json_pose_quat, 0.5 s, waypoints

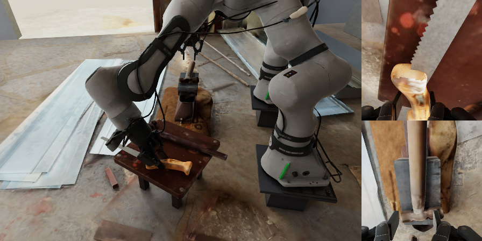R 419 -299 320, 0 25 -97, -100 -3 0, 54. L 405 357 229, -55 7 -83, -4 -100 -6, 42. Camera 240 900 829, 15 -78 -60, -98 -18 -1
{"right": {"position": [0.419, -0.299, 0.320], "rotation": [0.088, -0.712, 0.691, 0.087], "gripper": 0.054}, "left": {"position": [0.405, 0.357, 0.229], "rotation": [0.032, -0.958, 0.009, 0.286], "gripper": 0.042}}

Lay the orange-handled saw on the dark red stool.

{"right": {"position": [0.420, -0.299, 0.320], "rotation": [0.087, -0.712, 0.691, 0.088], "gripper": 0.055}, "left": {"position": [0.408, 0.358, 0.217], "rotation": [0.031, -0.958, 0.011, 0.286], "gripper": 0.001}}
